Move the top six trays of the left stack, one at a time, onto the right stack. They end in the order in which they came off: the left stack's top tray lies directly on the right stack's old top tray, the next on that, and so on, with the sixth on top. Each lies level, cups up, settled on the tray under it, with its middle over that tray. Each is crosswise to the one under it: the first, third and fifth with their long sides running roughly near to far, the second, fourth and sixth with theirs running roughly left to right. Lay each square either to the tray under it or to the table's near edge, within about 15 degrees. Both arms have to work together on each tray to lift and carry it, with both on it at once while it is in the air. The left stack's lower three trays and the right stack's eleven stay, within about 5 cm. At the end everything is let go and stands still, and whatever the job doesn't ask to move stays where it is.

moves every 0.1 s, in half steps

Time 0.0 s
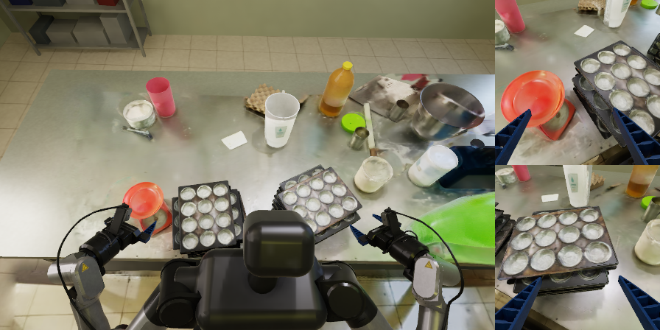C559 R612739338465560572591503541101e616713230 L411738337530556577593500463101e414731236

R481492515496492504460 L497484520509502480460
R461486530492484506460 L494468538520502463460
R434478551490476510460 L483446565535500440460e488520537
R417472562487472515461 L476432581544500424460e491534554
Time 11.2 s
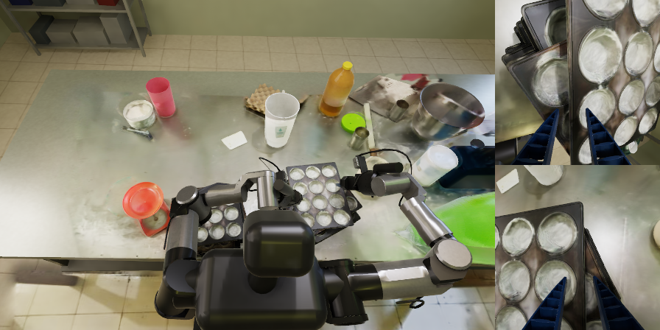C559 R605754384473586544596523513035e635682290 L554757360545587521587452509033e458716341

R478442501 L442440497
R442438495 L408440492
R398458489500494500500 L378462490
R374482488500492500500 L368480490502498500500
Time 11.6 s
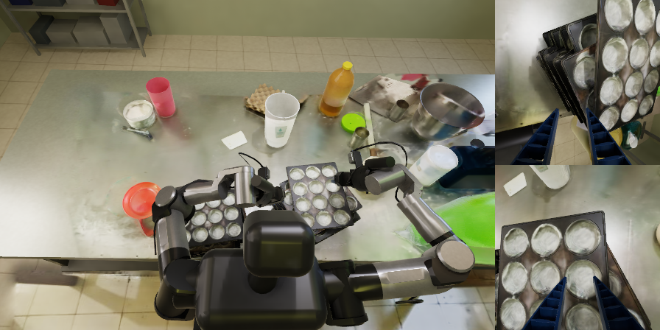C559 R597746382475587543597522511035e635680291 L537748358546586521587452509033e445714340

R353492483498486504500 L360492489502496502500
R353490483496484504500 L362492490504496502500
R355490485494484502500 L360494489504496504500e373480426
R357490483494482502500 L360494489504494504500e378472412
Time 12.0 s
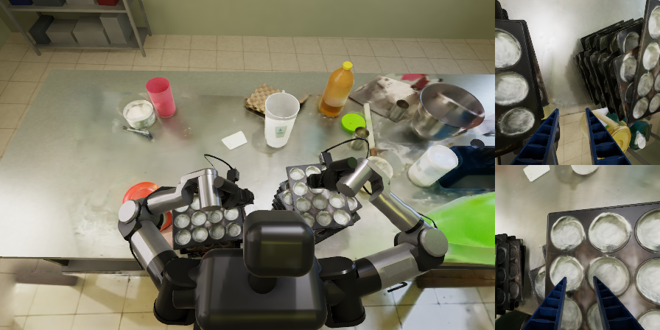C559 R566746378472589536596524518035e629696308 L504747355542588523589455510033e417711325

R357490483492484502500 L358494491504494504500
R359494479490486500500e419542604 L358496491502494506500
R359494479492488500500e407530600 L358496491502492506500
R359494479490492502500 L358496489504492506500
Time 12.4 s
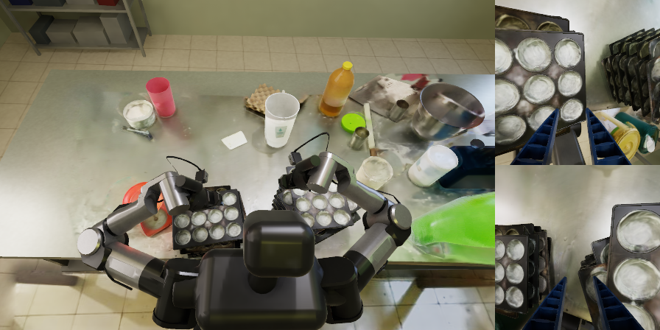C559 R539746374470592527594524522035e613704328 L475747352538589525590458512033e397705302

R363498478490496502500 L358498489504492506500
R365500478492500500500 L356500489502492506500
R369514474492500500500 L354508489500492504500
R369524470494500500500e396492541 L356514487500492502500
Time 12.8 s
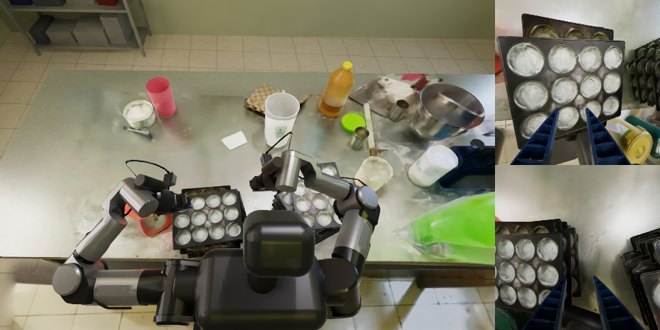C559 R513748370470593521595526519035e592705341 L446748349533591527592463514033e391704279

R392552463496502500500e419506524 L370540488502492500500
R414574460 L382562490502494500500
R452584460 L428582489e510534448
R478584463496498500500 L468592493e510526460
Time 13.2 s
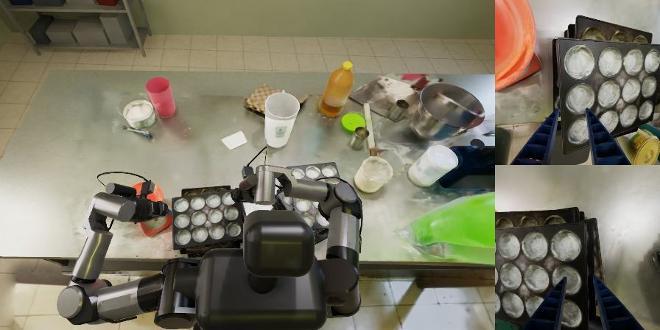C559 R499762364471593522595525518035e581709343 L427761347532590528591463516033e393714268

R493564474 L490576492
R493546478 L496552496
R495522486 L498522502
R496508490 L498506502
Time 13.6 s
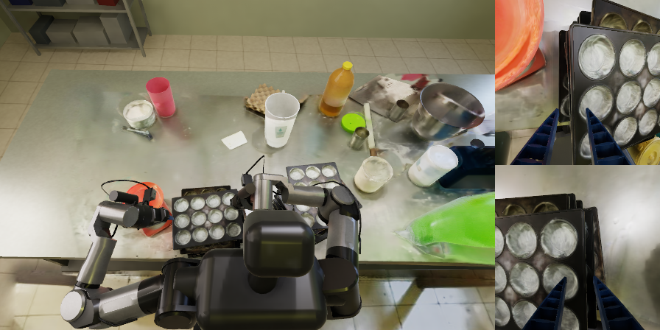C559 R498770361472594521595525517035e581714342 L426771345532591527591463516033e395717265

R496500496 L498498506
R496500496 L498498506
R496500496 L498498506
R496500496 L498498506
R498500496 L500498504
hold
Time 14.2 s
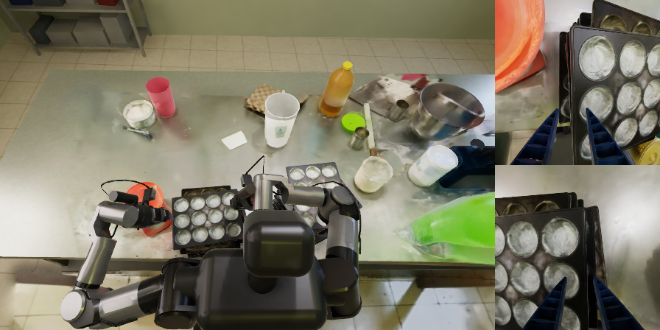C559 R498770361471594520595526518035e581714342 L426771346532590528591463516033e395718265

hold
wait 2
R498514492 L510508500
R499526484 L522516501
R497536484498500500500 L522524499500500500500
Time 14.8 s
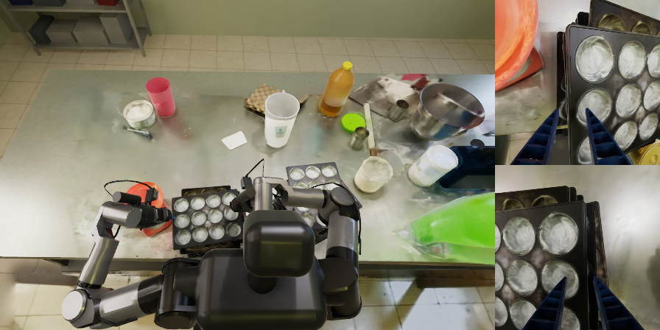C559 R497773359471593520595526517035e581716341 L428772347532590529591463517033e395719265

R494536490 L516528501
R496530496 L510524498
R496524498 L508518498
R498512500 L506510500
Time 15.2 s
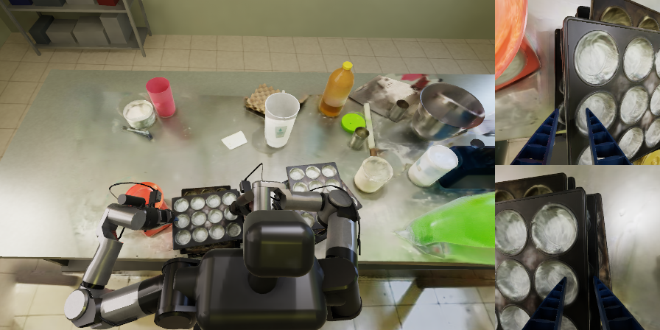C559 R497778358470593520595526517035e581719341 L429776347532590529591463517033e396720265

R500504500 L504504498
hold
hold
hold
R500500502500498500465 L500502498500498500466
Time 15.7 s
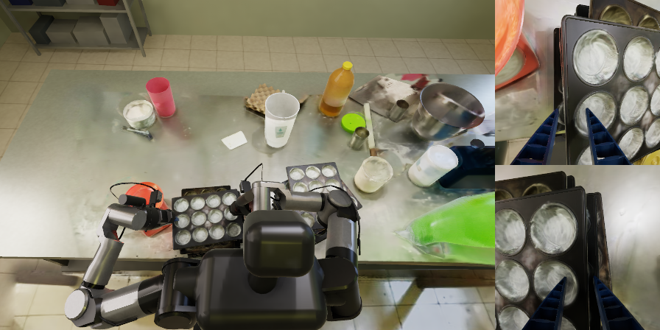C559 R497779358471594519595526517029e581719340 L430777347532590529591463517026e396721265

R500500500500498500465 L500500500500498500466
R500500500500500500479 L500500500500500500481
R500500500500500500482 L500500500500500500484
R500500500500500500482 L500500500500500500484
R500500500500500500482 L500500500500500500484
R500492500 L500492500
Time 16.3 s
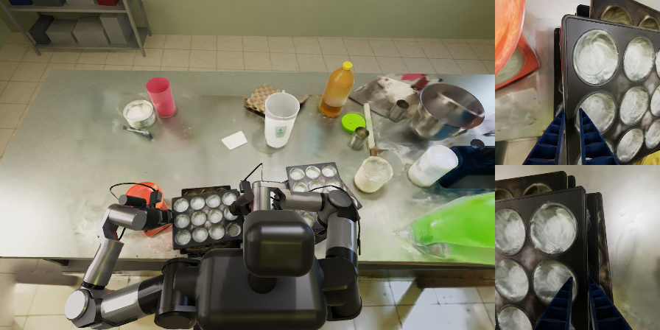C559 R496779358471594519595526517019e581719341 L430777346532590529591463517016e396720265

R500484500 L500484500
R500470502 L500470502
R500462502 L500462502
R500474504 L500474504
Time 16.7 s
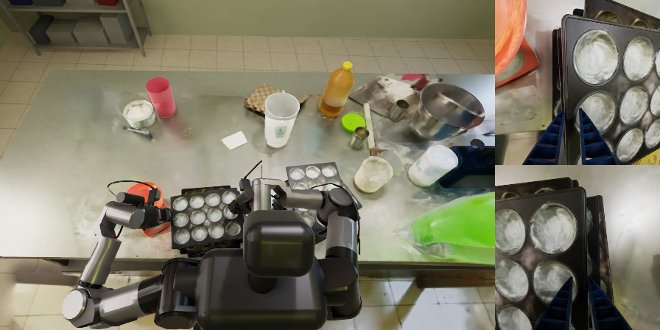C559 R496774357471594519595526517019e580717341 L430772346532590529591463517016e395718265

R500490504 L500490504
hold
hold
R512478509 L512478507
R523458513 L523458513
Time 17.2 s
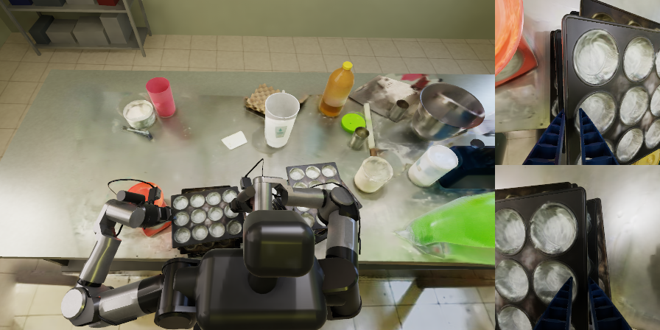C559 R498770358471594519595526518019e582714342 L432769347532590529591463518016e394716268

R541422526 L541424526
R555400533 L554400535
R582402538504502500490 L582402542504504500490
R606416535 L604418541506504500490
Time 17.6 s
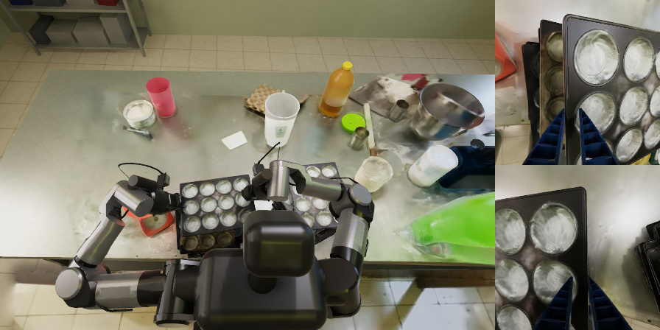C559 R512752364471594519595526518019e593705340 L446751353532590529591462518016e392706281

R629448528504504500490 L629450534506506500490
R641476523504506500490 L639476529506506502490e523448609
R647494517 L645492523504506502490e544498630
R649498519502506500490 L647496525506508500490
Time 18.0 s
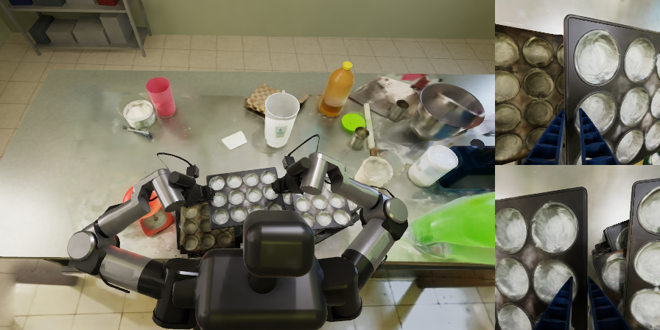C559 R540747369471593522595525517018e615700327 L474746359533589531591461516017e398700304

R651502517502508500490 L651498525506508500490
R651502515502506498490 L651498521504508500490
R651502517502506498490 L651498521504506500490
R653504517502506500490 L651498521504506498490
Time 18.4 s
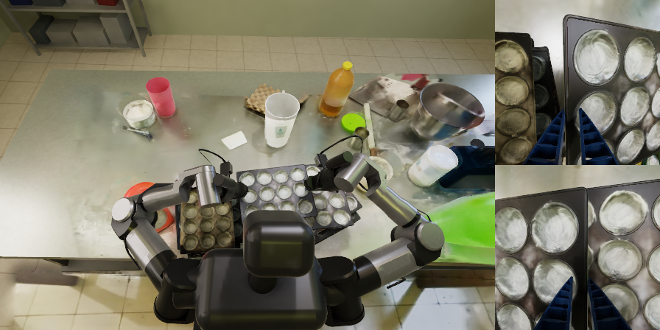C559 R571746372472593525596524517018e630693308 L504747364534589532591461512016e420706329

R653504515500508500490 L653498521502506498490
R651504515500508498490 L651498519
R643506517e512484459 L643500517
R633508514e507504478 L633502516502502500490
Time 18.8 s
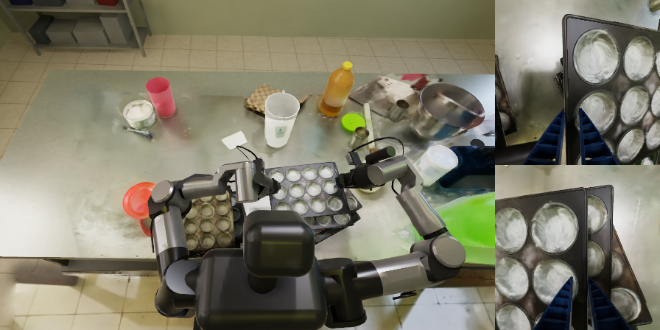C559 R600746376473593526596523515018e634686296 L533747368534588532591460511016e445706341

R604524511 L606516513
R580536508 L580530508
R540538504 L542534504
R512536501 L514532501
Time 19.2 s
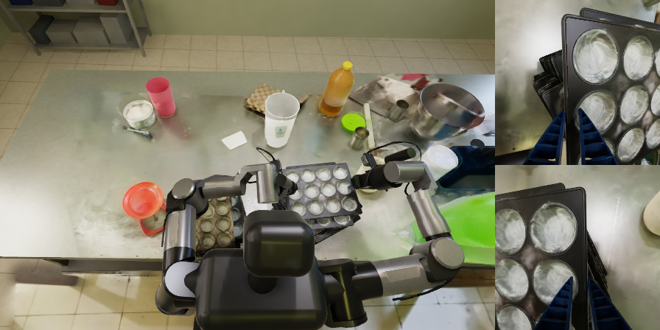C559 R613752378474593526596524514018e635689295 L546752370535588533591461510016e459706343

R500522500 L502520500
R500510498 L502508498
R500504498
R500504498
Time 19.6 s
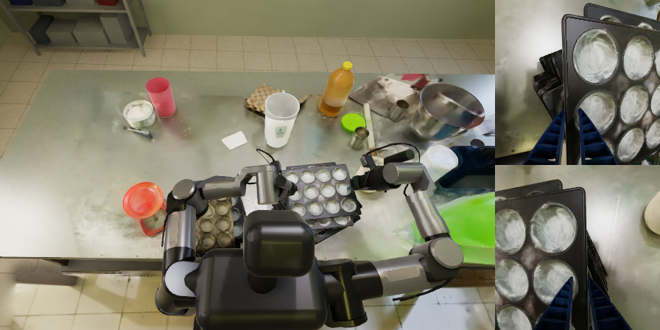C559 R613754378474593526596524513018e635690295 L546754370534588532591461510016e458708343

hold
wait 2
R500502500500500500514 L500500500500500500514
R500502500500500500512 L500498500500500500512
R506476500500500500510 L492478500500500500510
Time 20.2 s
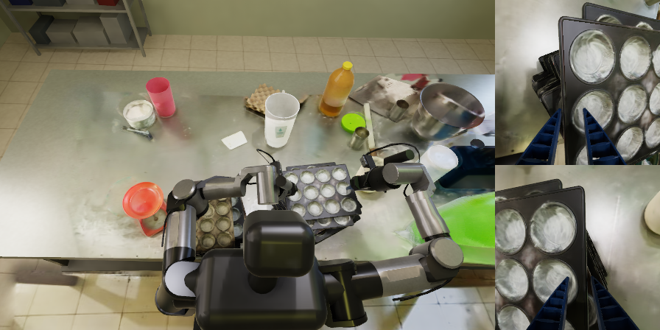C559 R614753377473593526596524513029e635689295 L546753370535588532591460510027e458707343

R510450500 L480458499
R466432502 L444446495
R418432500 L412446490
R378458494 L385464485
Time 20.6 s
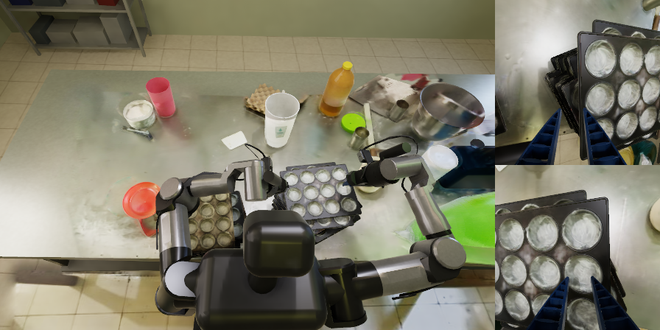C559 R603743376474593526596524511029e634687298 L534743368535588532591460510027e447703342

R360484493 L371484476500502500500
R348500487e486546551 L363498472496502502500
R348496489504496502500e475554567 L363500472494500502500e369488438
R346494491506496504500 L363502472494500502500e372484422
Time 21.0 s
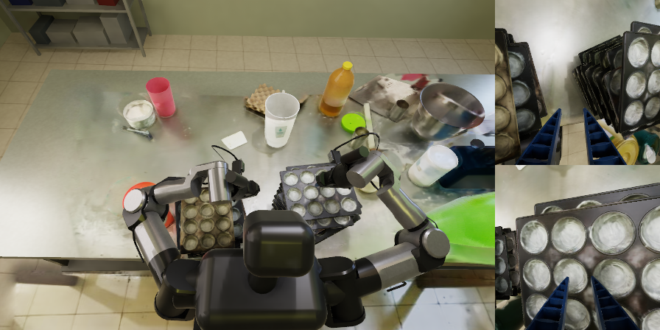C559 R574742374473593527596525511029e630695308 L507742362536589529591461509027e422703332

R346496489504496502500 L361502471494500502500
R346496489504496500500 L363502470492500502500
R344494489504496500500 L363502472492498502500
R346494487504496502500 L363502472492498502500
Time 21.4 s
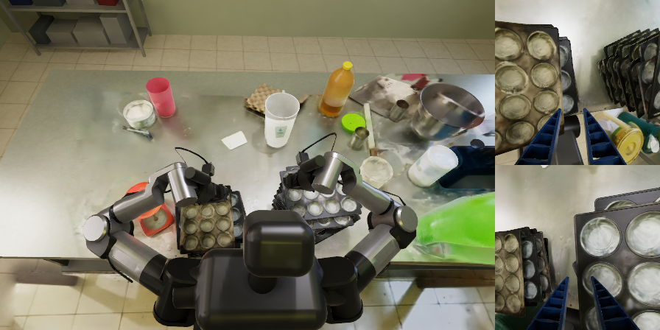C559 R543743372473592528596526510029e615701327 L480742356536590524592461509027e401698310

R346494487504496502500 L363502468492500502500
R348498487 L363508470492498502500
R348500487e379478564 L365516470492496502500
R410500492e432470533 L415516478494496502500e487498435
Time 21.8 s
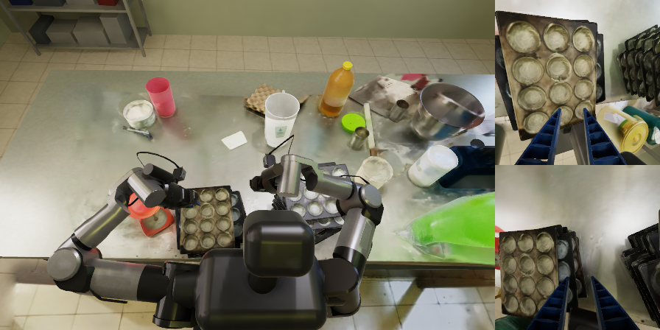C559 R514743369471591529596527512029e593701341 L455743350536591520592462510027e392691286

R416514494504498498500 L417532474494498502500e490550447
R386532493 L397550469494500500500
R381572482 L409584468494498500500
R407602486 L437606471
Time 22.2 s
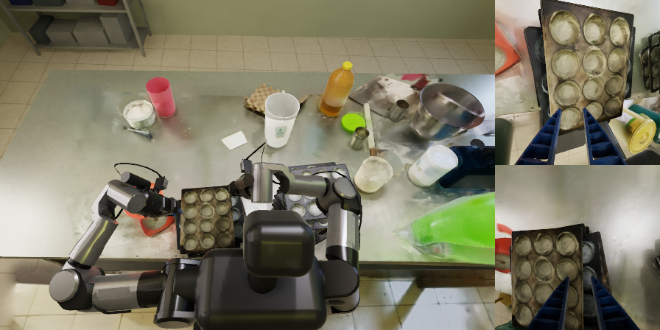C559 R493752368471591531596526512029e577703345 L438755345535592518592463510027e391703276

R453616488 L471604475
R480612489 L491596482
R498586494 L501570486
R498562492 L501548486
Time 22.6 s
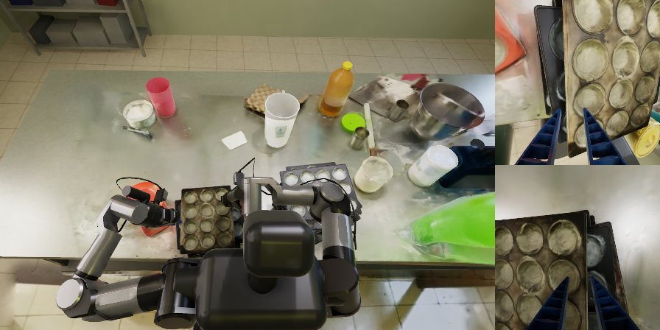C559 R489771366471591530596526513029e573712344 L435771342535592518592462511027e392712270

R500530500 L500524494
R502512500 L500508496
hold
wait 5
R500514500502502502500 L506514498
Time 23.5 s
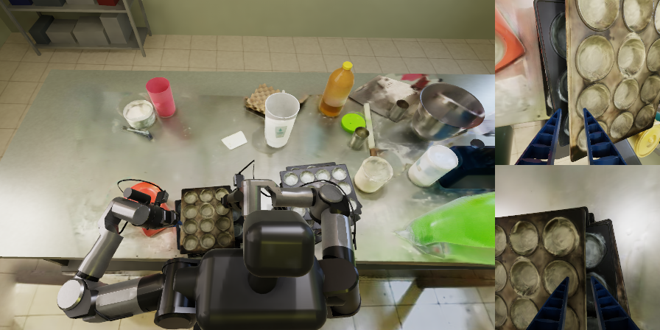C559 R489775366471591531596526512029e573715343 L435774342535592517592463511027e393713269

R498526500 L512526499
R498534494502502500500 L518532499
R494532496 L516530499
R492526494 L514524499
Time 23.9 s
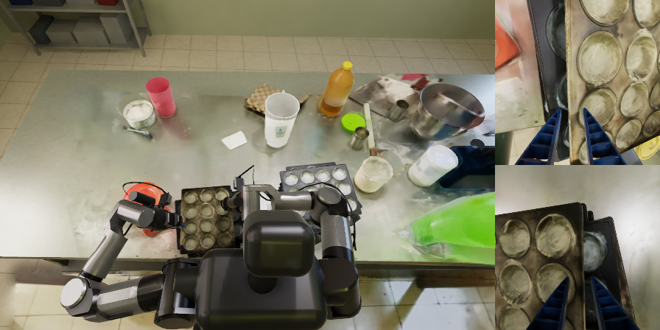C559 R488780366471590532596526511029e573718342 L437780342535592517592463511027e393715270

R494518498 L512520499
R496508498 L508510500
L504502500
hold
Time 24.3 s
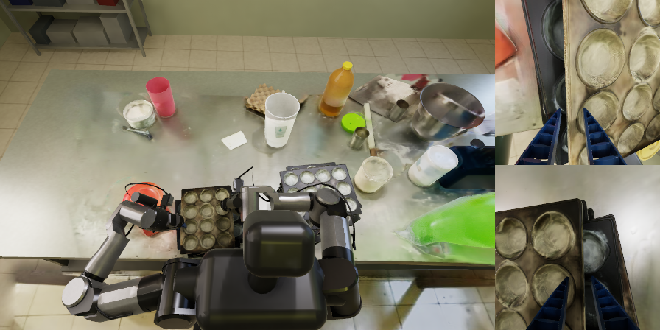C559 R488782366471590532596526511029e572719342 L438782342535592517592463511027e394716270

hold
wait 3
R500500500500500500471 L502502500498500500473
R500500500500500500471 L502502500498500500473
R504502500500500498484 L496502498498500500484
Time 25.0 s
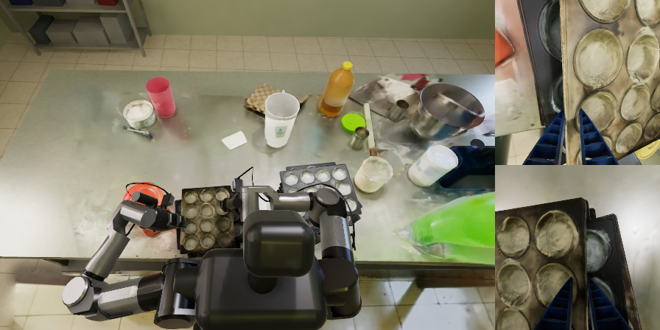C559 R487782366471590532596527511018e572719342 L439782342536592517592462511016e394717270

R502502500500500498483 L496502498498500500484
R502500500500500498483 L496502498500500502484
R504492502 L496494498
R504484502 L498484500
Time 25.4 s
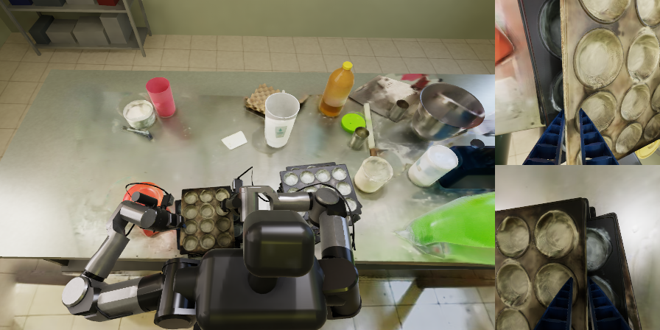C559 R487781365471590532596526511018e571718342 L439781341536592516592462511016e394716270

R502470504 L498470502
R502462506 L498462502
R504474506 L498476504
R504488506 L498492504
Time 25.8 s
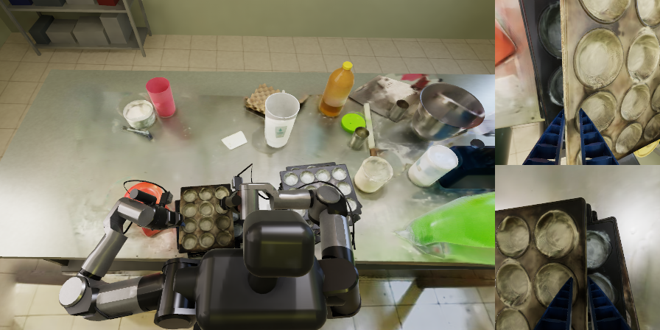C559 R487777365471590532596526512018e571716343 L439776342536592516592462511016e393714271

R504496504
R504496504
R504496504
R504496504
R504496504 L498498502
R502496504 L498498502
R516476511 L510476506
R527454515 L521454513
R547416528 L541418524
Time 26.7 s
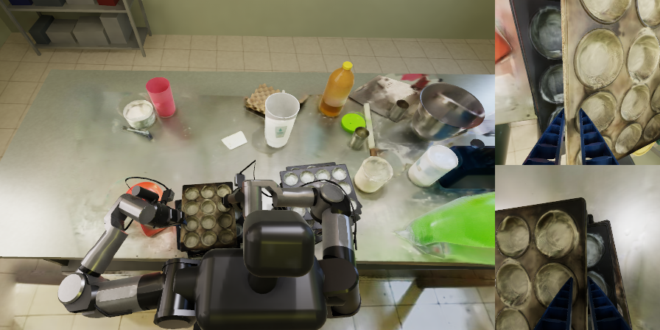C559 R491771366471591531596526512018e575712343 L443770343536592515592462512016e392711275

R561392533 L555396529
R576378540 L572384535
R588378538 L582384536504502500490
R612406537506502500490 L607412533506502500490
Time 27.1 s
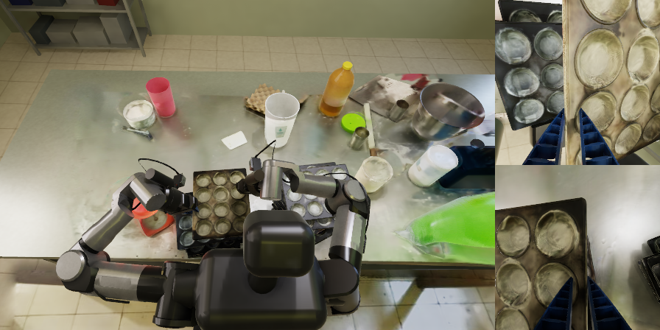C559 R507749372472591531596526512018e588701342 L459749349536592516591461513017e393700291

R634434536508502500490 L629442532508502502490
R649468531 L645472525506504502490
R653486529504502500490 L649488523506506502490
R655496525 L651496519506506500490
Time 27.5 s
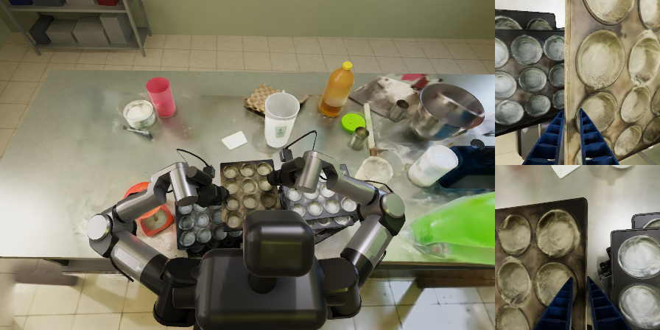C559 R536742378471590534596525514018e612697330 L488744355536591520591461513017e407702317

R655496525504504500490 L651498517504504500490
R657496525504504498490 L653498517504504500490
R655496525e566488409 L651498517
R655498525504504500490e552486414 L653498515
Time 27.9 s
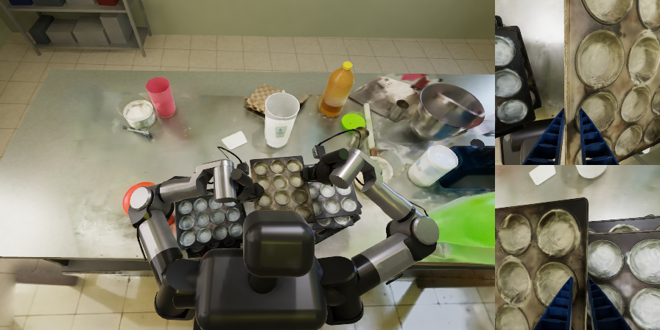C559 R567742382472589535596524516018e628693312 L519744359536591522591461511017e432704337

R655500525 L651498515502502500490e638476551
R649500523 L646500513e631474532
R639500523 L635500514
R611514519 L608514509
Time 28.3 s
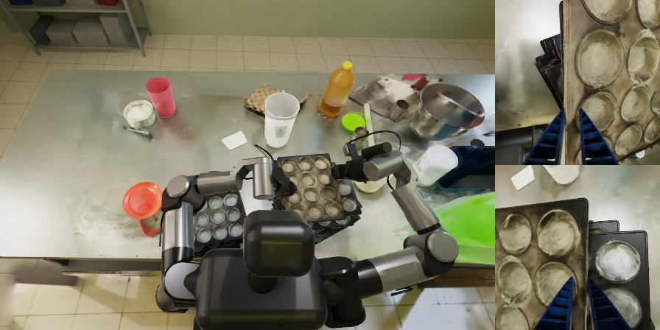C559 R595743386472589536596524515018e633689301 L547745363537590522591460511017e457701344

R587526516 L584526506
R548530510 L546532500
R520528505e502522496 L516530497
R504516504e502518498 L502518496
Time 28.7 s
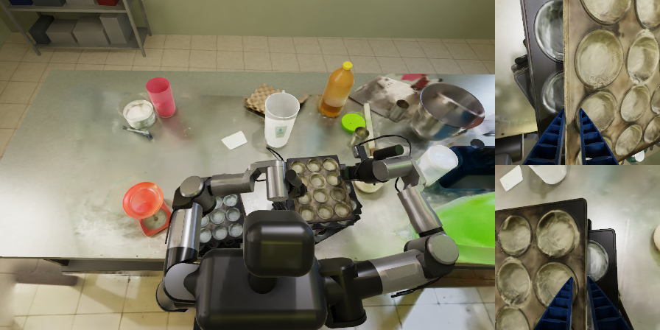C559 R603748388472589537596525514018e634691299 L555750364537590523591460511017e466702343

R502508502 L500508494
R502506500 L500504492
R502506500 L500504492
R502506500 L500504492
R502506500 L498504492
R502506500 L498504494
R502506500 L500502494
R502506502500500498519 L500502494500502502517
R502504502500500498519 L498502494500502502517
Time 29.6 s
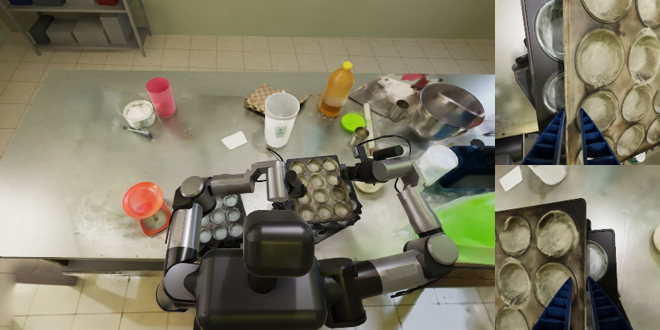C559 R603748388473589537596524514027e634692299 L555751364536591522591461510025e465702343

R506484500500500500515 L490478494500502500514
R508458504 L482452497
R480438503 L442438495
R446430499 L406440490
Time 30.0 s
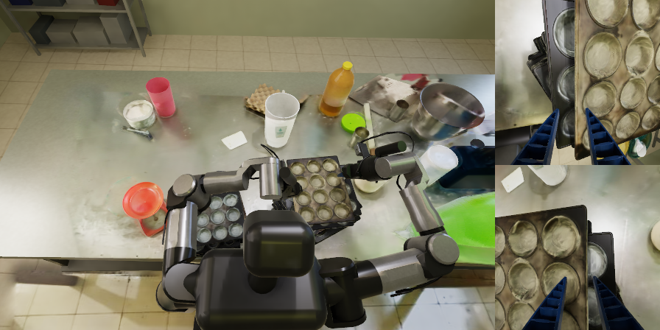C559 R601741387472589536596525513035e633690301 L546742362536591522592461509033e458699343

R406454490 L376460488
R381480482 L367476482
R369498474498494500500e484530543 L361486481500498496500
R369496474498492500500e473538561 L361488481500496496500
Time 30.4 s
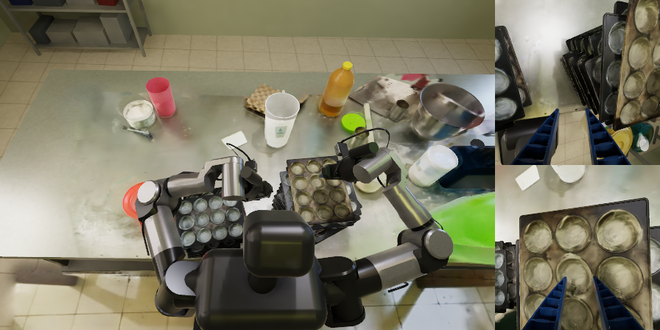C559 R579738382473590535596524512035e631692307 L518738358537590522591460510033e432699337

R365494476498492500500 L359490481498496496500e361492423
R367494474496492500500 L359488479498496496500e364488406
R367492474496490500500 L357488483500494496500
R367492474496490500500 L361490481500494496500
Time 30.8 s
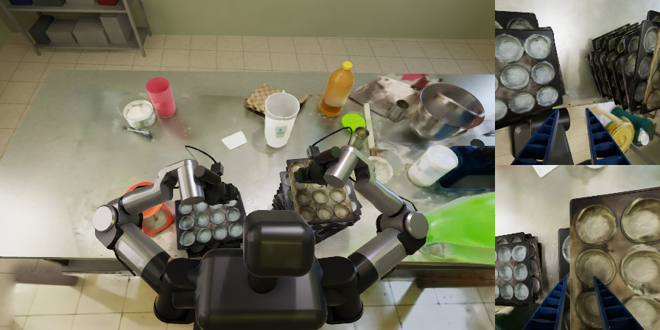C559 R554738376472591529596525513035e621697322 L489736353539590521590458511033e406697317

R367492474496490500500 L359490481498494496500
R367494472496490500500 L357490479498494496500
R369498472496492500500 L355494483498492496500
R369504472496492500500 L353500483498492498500e471530389
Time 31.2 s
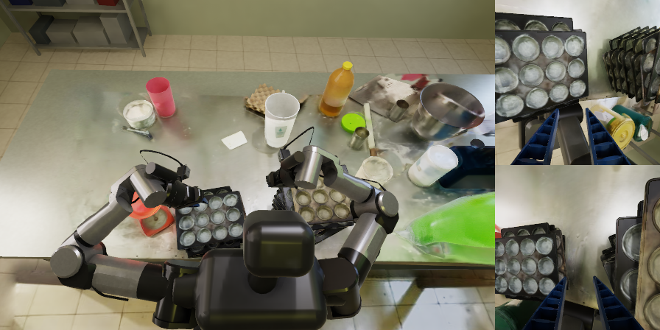C559 R528739371471593524595525516035e604699336 L461734348541589520589456512033e393692289

R375524470496492500500e410486548 L351518481498492496500e486582415
R381542470496494500500e414492536 L355534481498490494500
R407572474496496498500 L383570486498492496500
R423594474496494498500 L408598494498494496500
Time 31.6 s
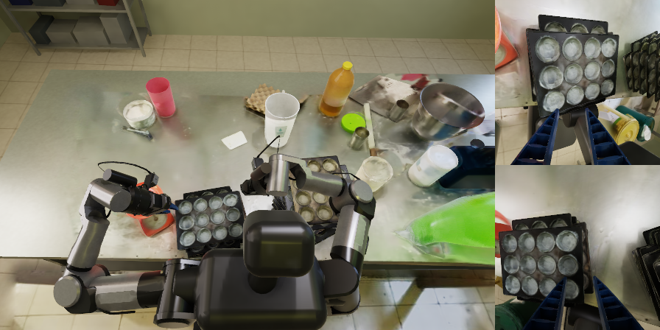C559 R506750365471594521595525518035e588701343 L434745345542588521588455515033e392708275

R455612478 L446624497e508538452
R475618481 L474636503e510532464
R489606483 L486626499
R493590484 L496608502
